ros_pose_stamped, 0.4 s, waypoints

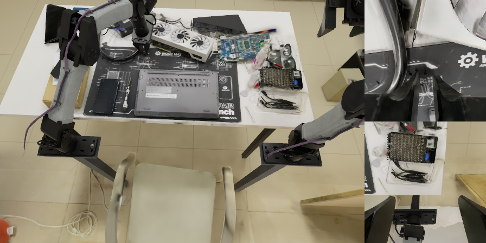R 276 -443 314, 47 -1 -88, 2 -100 2, 87. L 449 172 22, 23 -4 -97, -15 -99 0, 17. Camera -240 -13 773, 42 1 -91, 4 -100 1
right_pose: {position: {x: 0.2759, y: -0.4433, z: 0.3139}, orientation: {x: 0.970, y: 0.012, z: 0.241, w: 0.008}}
right_gripper: {position: 0.0870}
left_pose: {position: {x: 0.4490, y: 0.1725, z: 0.0223}, orientation: {x: 0.990, y: -0.076, z: 0.116, w: 0.011}}
left_gripper: {position: 0.0173}

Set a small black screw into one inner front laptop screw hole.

left_pose: {position: {x: 0.4489, y: 0.1722, z: 0.0277}, orientation: {x: 0.990, y: -0.076, z: 0.120, w: 0.013}}
left_gripper: {position: 0.0176}
